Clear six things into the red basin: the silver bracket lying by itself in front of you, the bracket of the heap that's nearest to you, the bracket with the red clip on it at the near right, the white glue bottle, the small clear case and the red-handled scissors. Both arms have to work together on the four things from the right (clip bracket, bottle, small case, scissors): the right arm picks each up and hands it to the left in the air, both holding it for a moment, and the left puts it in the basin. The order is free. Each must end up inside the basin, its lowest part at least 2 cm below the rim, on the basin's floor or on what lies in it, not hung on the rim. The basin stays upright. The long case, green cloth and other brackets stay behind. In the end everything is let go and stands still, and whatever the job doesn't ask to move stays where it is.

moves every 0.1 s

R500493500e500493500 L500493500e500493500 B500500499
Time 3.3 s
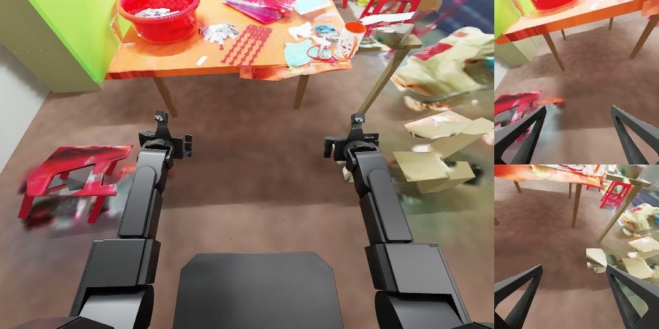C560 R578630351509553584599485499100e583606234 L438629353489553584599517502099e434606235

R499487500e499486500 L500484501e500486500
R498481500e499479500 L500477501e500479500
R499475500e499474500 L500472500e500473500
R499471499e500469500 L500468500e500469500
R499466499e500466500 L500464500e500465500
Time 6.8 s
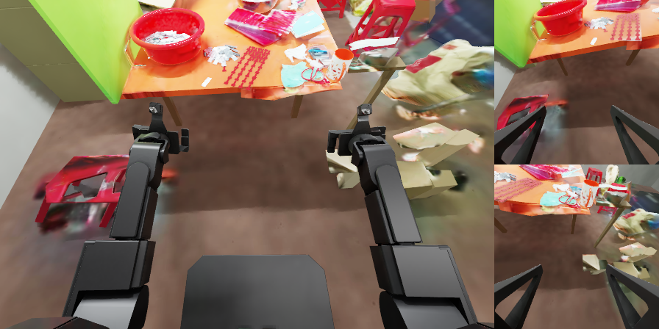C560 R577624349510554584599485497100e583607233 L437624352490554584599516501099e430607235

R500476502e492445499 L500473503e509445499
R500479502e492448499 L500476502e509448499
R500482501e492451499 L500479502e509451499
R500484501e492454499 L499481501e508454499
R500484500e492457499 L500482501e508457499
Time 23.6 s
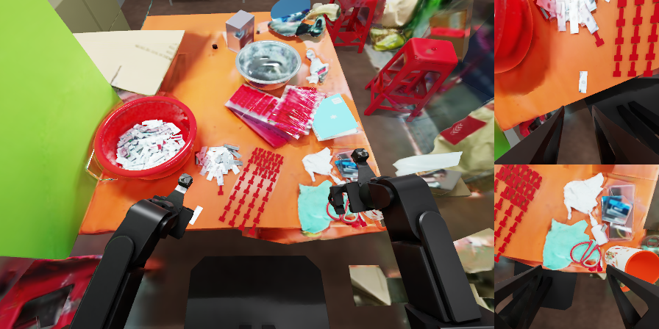C560 R568628298494595531598500518100e593602209 L455636288499595531591514460042e425600200

B521500501
B516500501
B511500500
B506500500
hold
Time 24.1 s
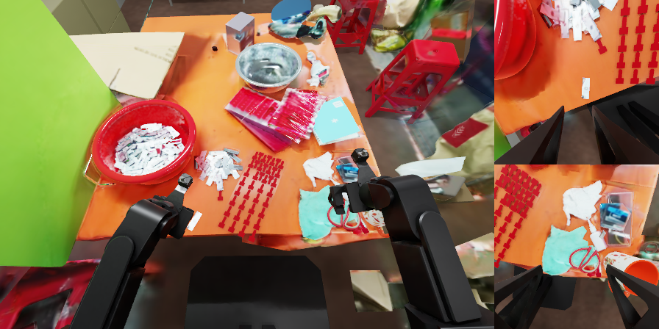C560 R566630297495595531599500517100e590603207 L452638288500595531590514459042e422601200

hold
hold
R500500499500497499500 L502505501498501500500
R501501499499494498500 L503510502496501500500
R502504498497486497500 L507523504492503500500
R503506498496480496500e545479516 L510535507488504500500
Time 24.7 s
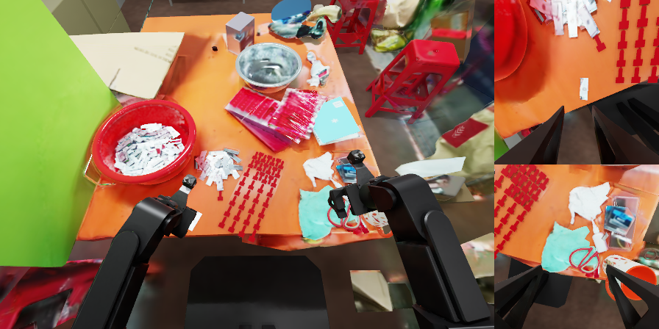C560 R565630296492595530596499527100e593602208 L453641288500596528589512457042e422602202

R508509499495475494500e556472524 L509537505487503501500
R511509500495471491500 L507534503487501500500
R509510501495471492500 L507531500487500499500e501503522
R505511500494471494500e538470534 L505529501488500499500e499502523
R509511500494472493500e537467538 L502523501491501500500
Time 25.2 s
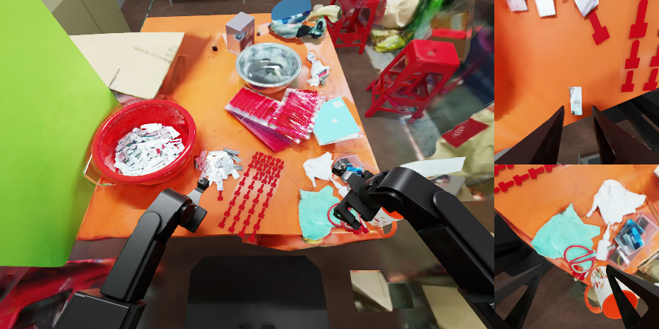C560 R567635294490598515567495574100e617588222 L457657289501600506588502452042e423604213

R513511500495471491500 L497518500494500501500
R508511500495472493500 L499513499496500501500
R505512499494472494500e514478537 L500511500496500500500
R508511501495475494500e512478536 L501507501e495498509
R512510502496478493500 L502503502e493497509
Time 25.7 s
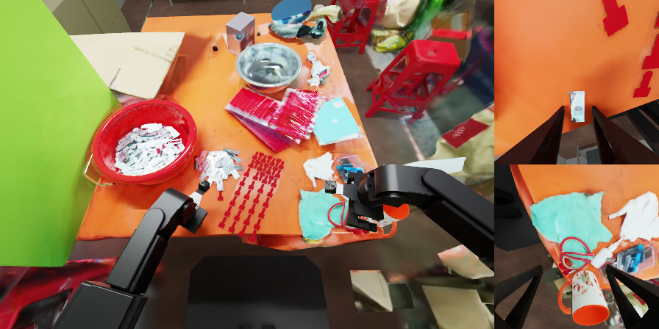C560 R570640292496600504521497598100e626577238 L456661288500600500588500452042e422604216

R507515502497485495500 L501503501
R503520501497489497500 L501503501
R500521502498495499500 L500503501
R497519503499498500500e494503510 L500503501
R492511503e495503508 L500503501
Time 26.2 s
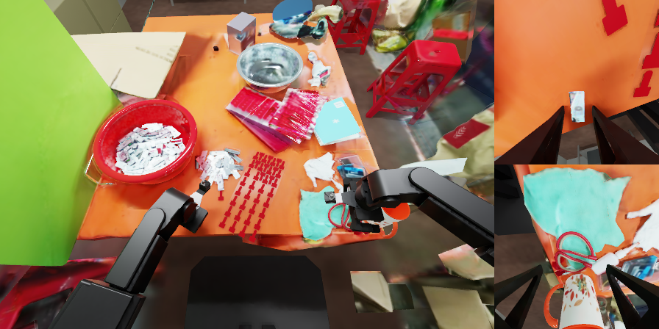C560 R574648292500600500508500600100e626575242 L456661288500600500587500451042e421604217

R493504503 L500503501e494497506
R493500505 L500503501e494497506
R493500505 L500503500
R492500505 L500503501
R494500503 L500503501
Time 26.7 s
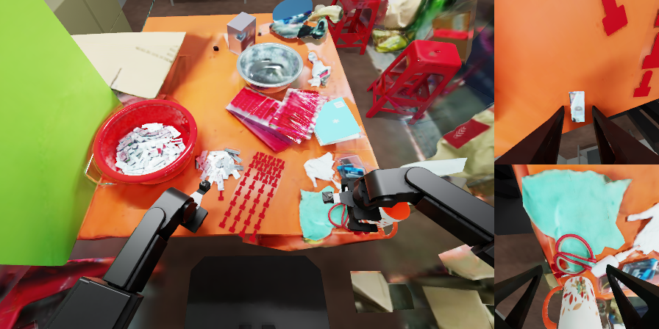C560 R573649292500600500507500600100e625576243 L456661289500600500587500451042e420603218

R496500501 L500503501
L500503501
L500503501
L500503501500500500460
L500503501500500500460
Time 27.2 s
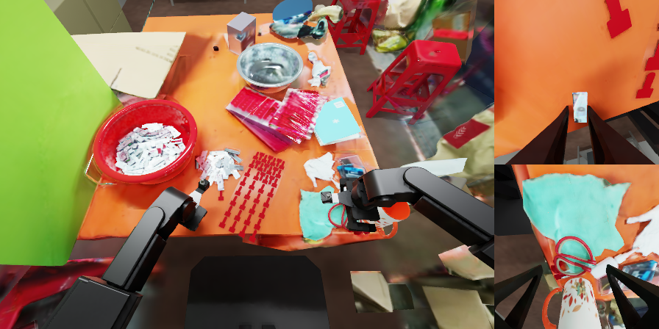C560 R572649292500600500507500600100e625576244 L455661290500600501588501452024e419603219

L501503498499500500472
L502503497498500500482
L501503497499500500482
L501503497499500500482
L501496497
L501489497
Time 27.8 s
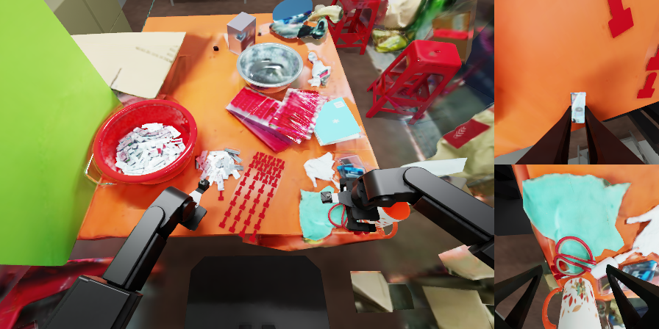C560 R572649292500600500507500600100e625576244 L455661289499600500588500452019e419603218

L501473501505497500490
L502459506512495500490
L502442507520492500490e493494479
L499433508525489500490e494494475
L497431514525491500490
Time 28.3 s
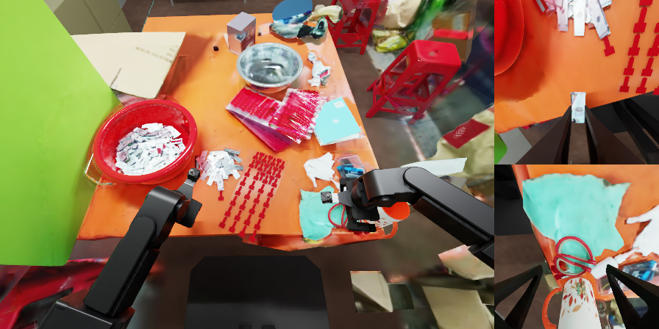C560 R572649292500600500507500600100e625576244 L454644292495598519593512464019e418602213

L498436517522492499490
L487451534517492499490
L485464545512494496490
L475476562508494497490
L469488567504495498490
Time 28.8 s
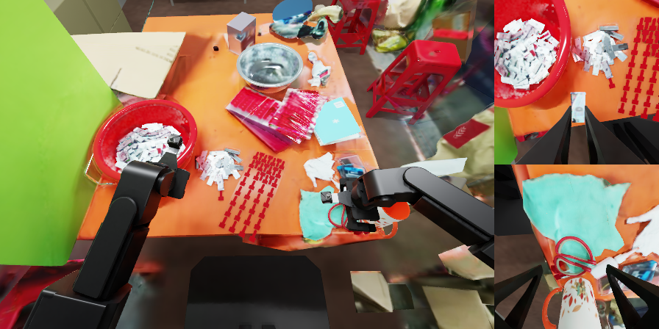C560 R572649292500600500507500600100e625576244 L450624311497591542596514477019e417602222

L465497565501496499490
L463499563500495498490e481484553
L464499563499495498490e482481553
L462498564499496500490
L471505559498497498490
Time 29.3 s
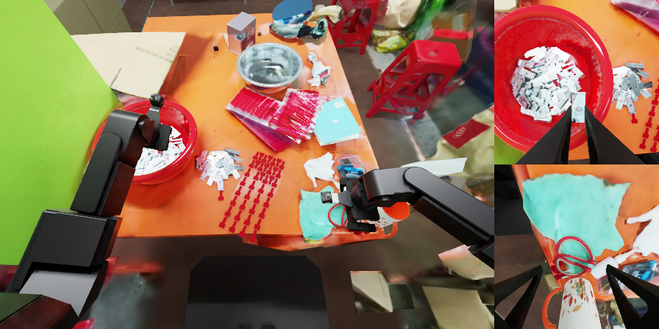C560 R572649292500600500507500600100e625576244 L436623340499591542598510482019e411596246

L473511553496497498490
L477528537492497499490
L482539527489497499490
L490551512486498499490e505485531
L497553506485499499490e510486531
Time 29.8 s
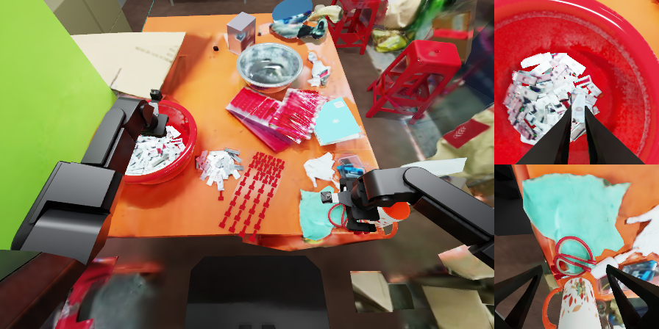C560 R572649292500600500507500600100e625576244 L426637358500595531599505484019e412588265

L500540502489500500490
L502527502494499499490
L502517501
L502512501
L504505502
